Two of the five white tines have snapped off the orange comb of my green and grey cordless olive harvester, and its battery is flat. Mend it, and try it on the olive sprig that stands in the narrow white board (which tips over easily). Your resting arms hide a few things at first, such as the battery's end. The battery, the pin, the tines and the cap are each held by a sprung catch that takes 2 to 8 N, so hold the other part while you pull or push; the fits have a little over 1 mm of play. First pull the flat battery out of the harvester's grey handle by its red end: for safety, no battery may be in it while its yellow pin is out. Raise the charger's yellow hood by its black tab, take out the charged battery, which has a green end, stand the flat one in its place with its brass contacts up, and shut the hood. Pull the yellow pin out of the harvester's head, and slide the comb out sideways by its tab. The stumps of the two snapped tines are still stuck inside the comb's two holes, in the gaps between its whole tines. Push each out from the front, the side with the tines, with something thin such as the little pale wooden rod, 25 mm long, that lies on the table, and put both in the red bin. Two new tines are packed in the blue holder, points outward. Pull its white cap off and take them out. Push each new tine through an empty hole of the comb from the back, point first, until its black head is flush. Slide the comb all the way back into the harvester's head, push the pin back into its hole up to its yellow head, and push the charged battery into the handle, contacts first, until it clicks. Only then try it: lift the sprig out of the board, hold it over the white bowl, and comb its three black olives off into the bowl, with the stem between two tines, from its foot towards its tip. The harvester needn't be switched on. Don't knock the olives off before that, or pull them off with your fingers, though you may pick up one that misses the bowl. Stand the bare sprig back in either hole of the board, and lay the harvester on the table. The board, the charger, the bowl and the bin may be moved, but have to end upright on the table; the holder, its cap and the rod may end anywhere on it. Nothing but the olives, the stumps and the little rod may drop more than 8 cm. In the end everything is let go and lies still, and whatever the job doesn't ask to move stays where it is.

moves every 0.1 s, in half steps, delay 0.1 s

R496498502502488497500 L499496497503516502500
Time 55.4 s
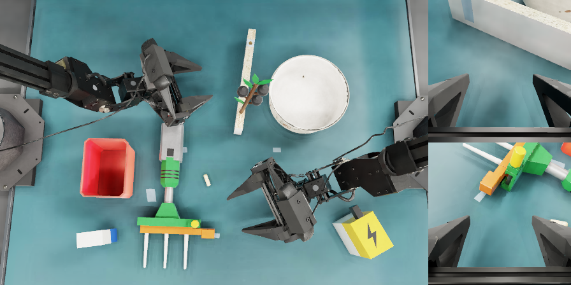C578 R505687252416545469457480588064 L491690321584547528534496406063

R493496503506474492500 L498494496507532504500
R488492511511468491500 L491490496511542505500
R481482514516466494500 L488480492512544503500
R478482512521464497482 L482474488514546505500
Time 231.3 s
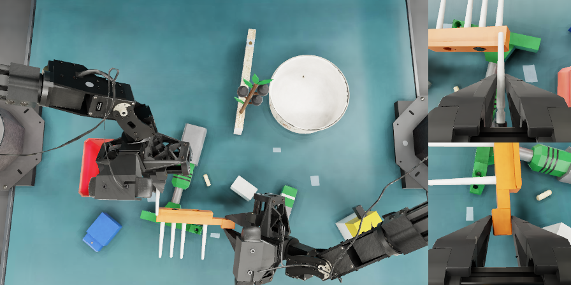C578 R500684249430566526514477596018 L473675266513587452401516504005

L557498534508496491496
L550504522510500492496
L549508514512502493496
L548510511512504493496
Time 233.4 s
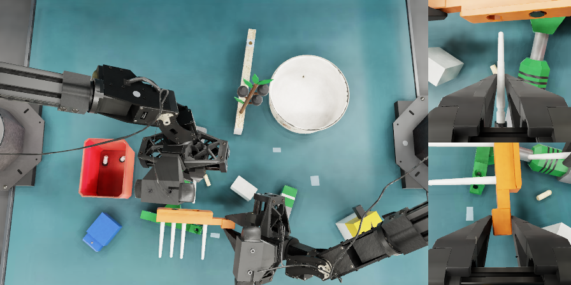C578 R500684249430566526514477596018 L487680270515592464402520510005

L503496499
L503496499
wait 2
L502498497
L506498494
L504498493
L501502496
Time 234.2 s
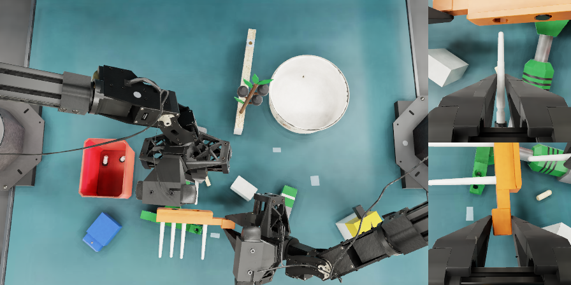C578 R500684249430566526514477596018 L488679269516592464403521509005

L499504497
L499504497
L500506493
L498508489
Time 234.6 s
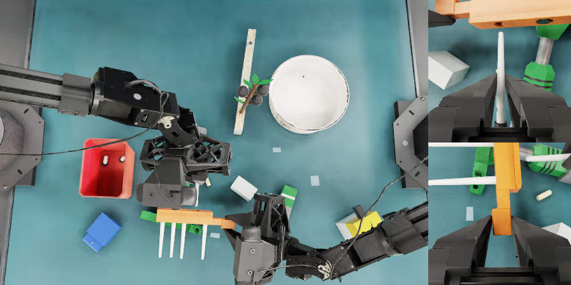C578 R500684249430566526514477596018 L488679268516592464403521509005

L499508487
L496510488
L496510488
L496510485
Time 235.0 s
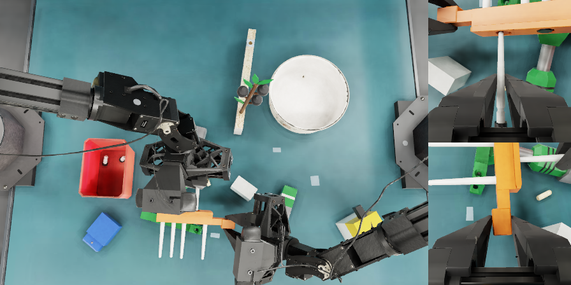C578 R500684249430566526514477596018 L488679266516592464403521509005

L496512485
L494512484
L495512489
L493510493
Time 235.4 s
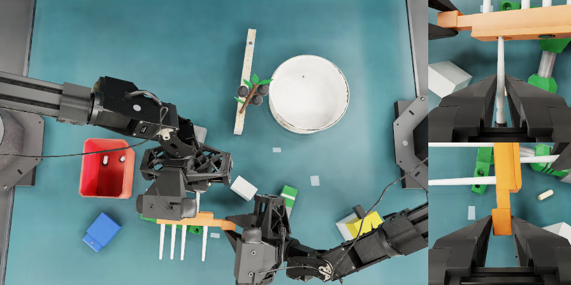C578 R501684248430566526513477596018 L488679264517592464403522509005

R498500506 L493510493
R498500503 L493510496
R499502504 L493510496
R499502504 L493510496
R499500504 L493510493
R499500504 L493510496
R499500504 L495504497
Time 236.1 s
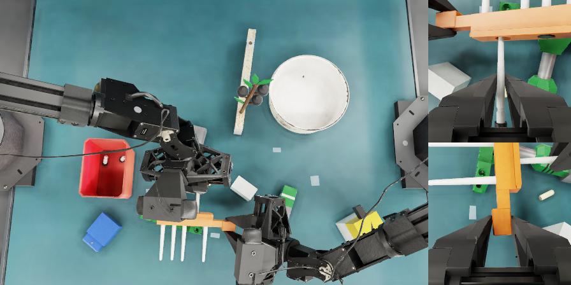C578 R500684249430566526513477596018 L488680263516592464403521510005

hold
R501500496 L502502508
R501500496 L499504509
R501500496 L498502506
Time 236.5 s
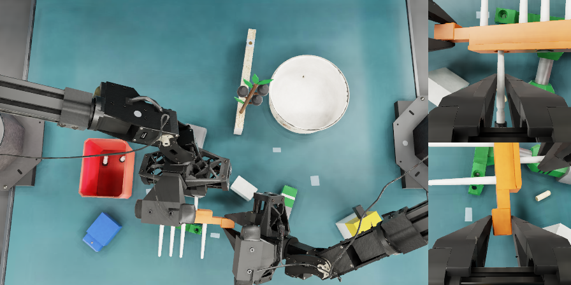C578 R500684250430566527514477596018 L487681262515592464403520510005

R501502496 L501500506
R501500498 L502500504
L502498504
R502504497
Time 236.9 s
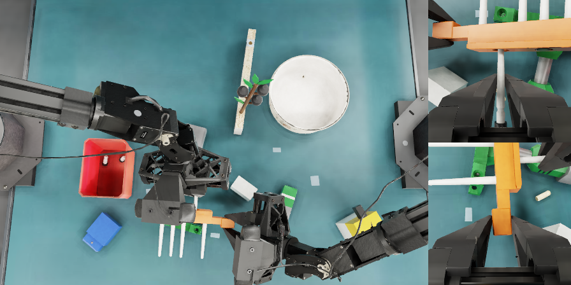C578 R500684250430566526514477596018 L487681263515592464403520510005

hold
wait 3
L500500486501502498496
L498504474503504499496
L497506464504506501496
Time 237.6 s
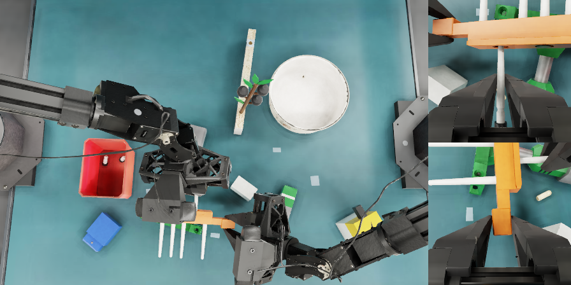C578 R500684249430566526514477596018 L487681263516592464403520509005

L495508458504508501496
L500504468503506499496
L500502478
L500500483
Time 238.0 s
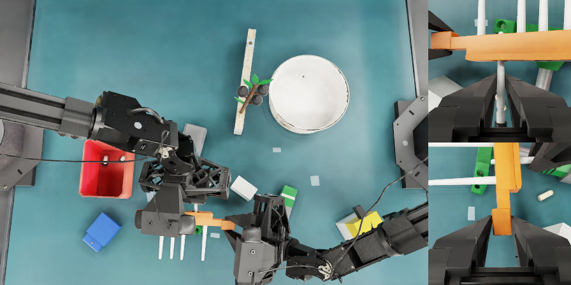C578 R500684249430566526513477596018 L487682259515593465403520511005

R499498504 L498502484
L498500484500504500526
L501500488500504500526
L501498496500502500519
